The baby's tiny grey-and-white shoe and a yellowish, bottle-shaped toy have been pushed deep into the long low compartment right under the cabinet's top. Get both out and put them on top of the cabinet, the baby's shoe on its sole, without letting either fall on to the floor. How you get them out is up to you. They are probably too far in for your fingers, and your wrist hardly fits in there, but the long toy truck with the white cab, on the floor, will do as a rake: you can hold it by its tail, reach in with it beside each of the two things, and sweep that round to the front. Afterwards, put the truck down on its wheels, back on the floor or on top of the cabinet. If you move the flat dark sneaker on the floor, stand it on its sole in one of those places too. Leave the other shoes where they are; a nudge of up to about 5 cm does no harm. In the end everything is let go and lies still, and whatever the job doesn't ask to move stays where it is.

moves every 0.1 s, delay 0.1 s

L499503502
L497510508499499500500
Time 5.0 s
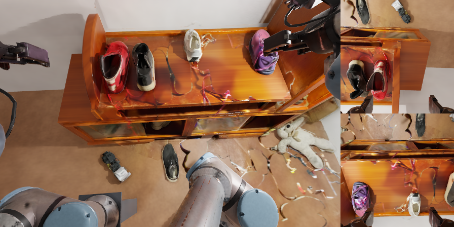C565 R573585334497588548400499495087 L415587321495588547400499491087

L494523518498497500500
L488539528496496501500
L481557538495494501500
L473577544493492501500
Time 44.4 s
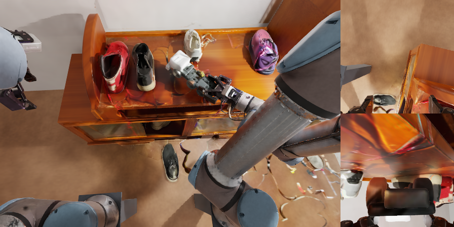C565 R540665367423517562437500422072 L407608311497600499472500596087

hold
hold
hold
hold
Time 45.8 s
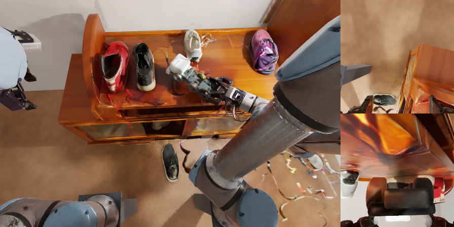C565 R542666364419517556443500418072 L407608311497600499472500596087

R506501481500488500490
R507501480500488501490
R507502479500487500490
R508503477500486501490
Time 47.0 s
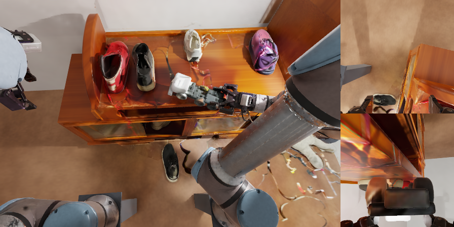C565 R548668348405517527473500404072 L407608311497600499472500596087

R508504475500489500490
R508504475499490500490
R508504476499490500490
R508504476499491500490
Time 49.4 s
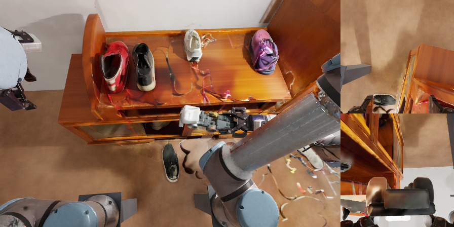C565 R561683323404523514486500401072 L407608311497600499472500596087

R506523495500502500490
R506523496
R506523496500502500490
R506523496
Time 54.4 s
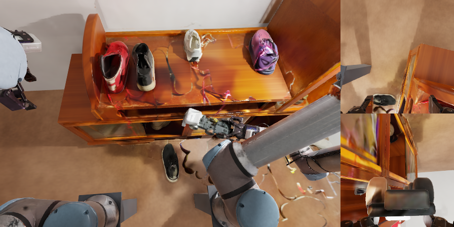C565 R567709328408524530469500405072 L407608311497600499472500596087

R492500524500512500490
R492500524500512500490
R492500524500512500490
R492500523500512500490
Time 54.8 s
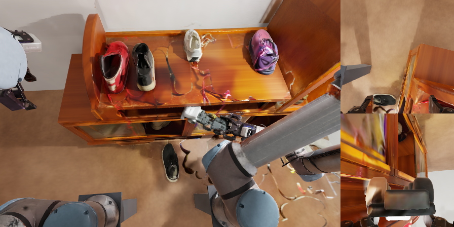C565 R564709333411524539460500408072 L407608311497600499472500596087

R492500523500512500490
R492500524500512500490
R492500523500512500490
R492499524500513500490
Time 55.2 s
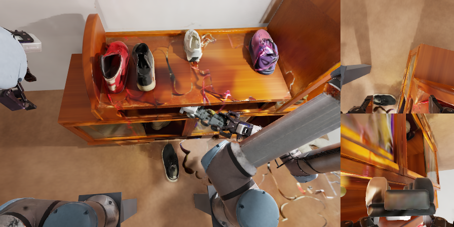C565 R562709339415524548451500413072 L407608311497600499472500596087

R491499524500513500490
R492499523500513500490
R491499523501512500490
R492499523501512500490
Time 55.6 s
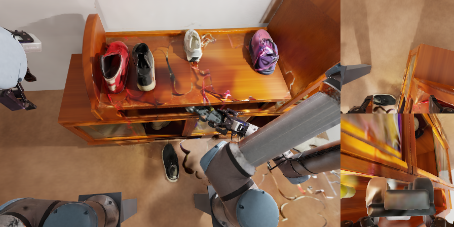C565 R560709344421524556442500419072 L407608311497600499472500596087

R492499522501512500490
R492499522500512500490
R492498522500512500490
R492498521500511500490
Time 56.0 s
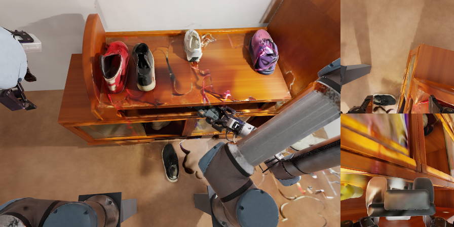C565 R558710350427524564434500425072 L407608311497600499472500596087

R492498519500511501490
R492498517501510501490
R492497516501509501490
R492497514501508500490
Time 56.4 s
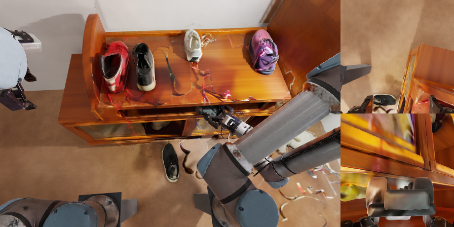C565 R557710354432525569428500430072 L407608311497600499472500596087

R492497513501508500490
R491497512501507500490
R492498512501507500490
R491498511500507500490
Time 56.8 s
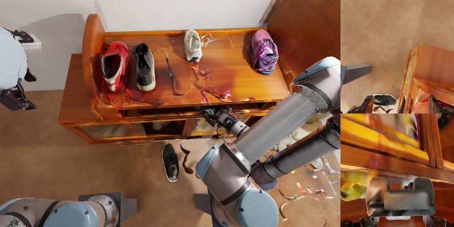C565 R555710358438524574423500436072 L407608311497600499472500596087

R490498511500508500490
R489498512500509500490
R488499512501509500490
R485499512501510500490
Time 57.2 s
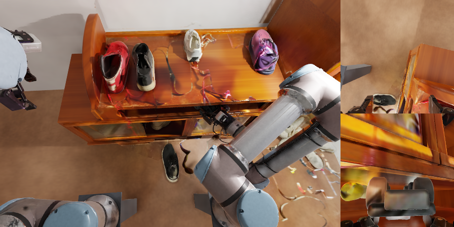C565 R552710361443525578419500441072 L407608311497600499472500596087

R482499513501511500490
R485499510501509500490
R483498510501509500490
R483498509501509500490
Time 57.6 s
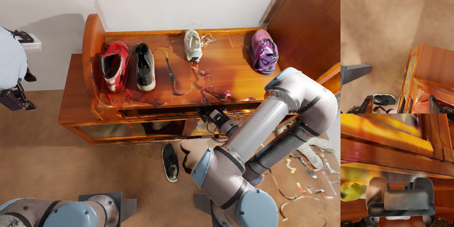C565 R549710363449525582415500447072 L407608311497600499472500596087

R482498509501509500490
R480498510501509500490
R479498510501509501490
R479498510501508501490
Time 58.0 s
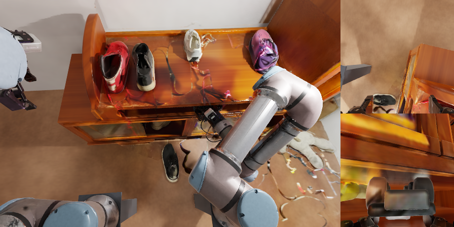C565 R544710366456525586411500454072 L407608311497600499472500596087

R478498509501507501490
R478499508501506500490
R478499507501505500490
R477499504500501500490
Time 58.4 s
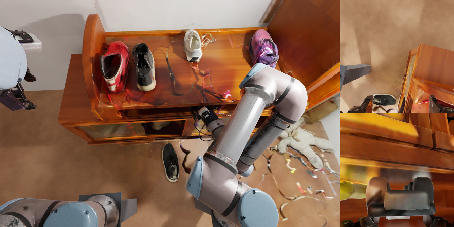C565 R539710368461524589408500460072 L407608311497600499472500596087

R477499502500498500490
R477498500500496500490
R476497499501493500490
R476498497501490500490
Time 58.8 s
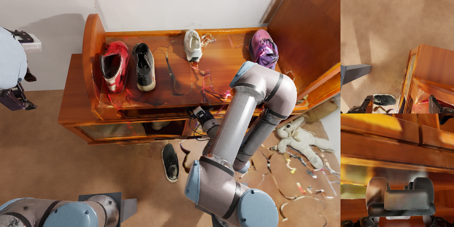C565 R534710368460524589409500459072 L407608311497600499472500596087

R476498496501489500490
R476498494501487500490
R476498493501486500490
R477498492501485500490
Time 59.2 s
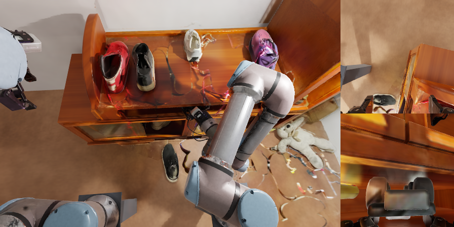C565 R528710367453524585412499452072 L407608311497600499472500596087

R477498490501485500490
R478498489501485500490
R479498488500486500490
R479498487500488500490
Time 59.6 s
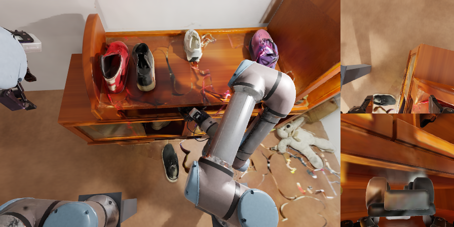C565 R523710365444524579418500442072 L407608311497600499472500596087

R480498487500489500490
R481498487500490500490
R480498486501491500490
R481498485501492500490
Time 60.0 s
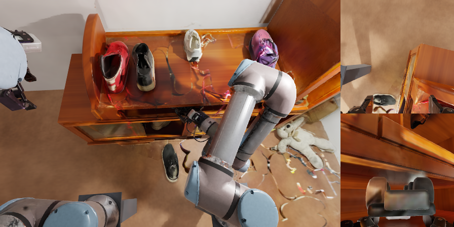C565 R517710361436524573425499434072 L407608311497600499472500596087

R481498484501493500490
R481498483500494500490
R481499483500495500490
R482499483500496500490
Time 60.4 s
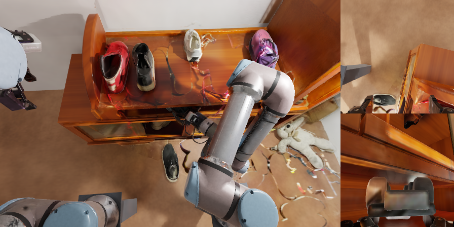C565 R513709358431524569429500429072 L407608311497600499472500596087

R482499483500496500490
R482499482500497500490
R483499482500497500490
R483499482
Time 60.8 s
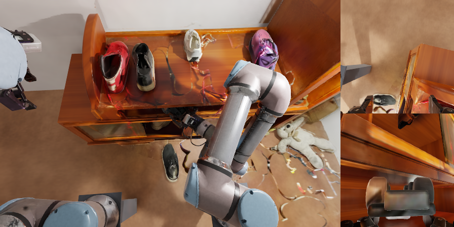C565 R509710353429524567431500427072 L407608311497600499472500596087

R483499482
R483499482501498500490
R484499483
R485499484
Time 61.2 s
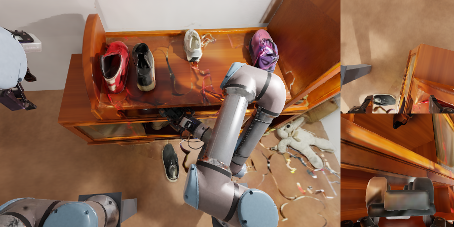C565 R505709349428524565433500426072 L407608311497600499472500596087

R486499485
R487499486
R489499487
R490499488
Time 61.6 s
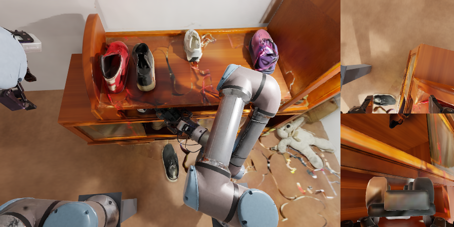C565 R501709345428524565433500426072 L407608311497600499472500596087

R491499489
R491499490
R492499491
R493499492
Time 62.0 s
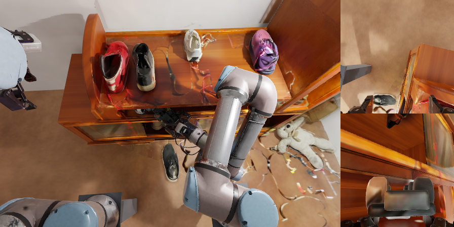C565 R499709343428524565433500425072 L407608311497600499472500596087

R494500493
R495500494
R495500494
R496499495
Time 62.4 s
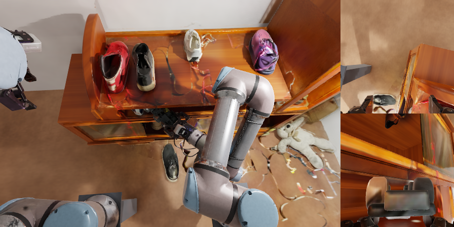C565 R498709341428524565433500425072 L407608311497600499472500596087

R496499495
R496499495
R496499496
R497499496
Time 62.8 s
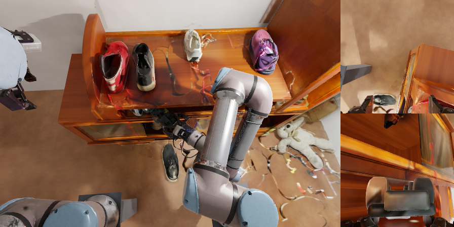C565 R497709340428524565433500425072 L407608311497600499472500596087

R497499496
R497499497
R497499497
R497499497
